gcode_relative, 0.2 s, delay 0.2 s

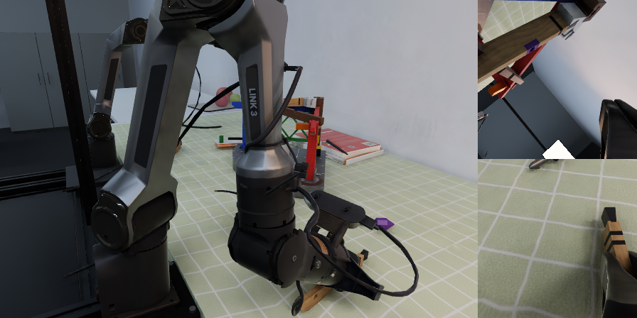R 284 -395 15, 80 21 -57, 24 -97 -2, 8. L 470 77 277, 41 -84 -37, 74 7 67, 0. Camera -46 -676 337, 42 84 -34, 89 -45 0

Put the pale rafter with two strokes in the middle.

T1 G91 G1 X12.6 Y-1.4 Z23.0 A-1.4 B-0.2 C0.4 S0.0
T2 G91 G1 X-10.5 Y14.6 Z1.6 A4.9 B-3.4 C-0.3 S0.0
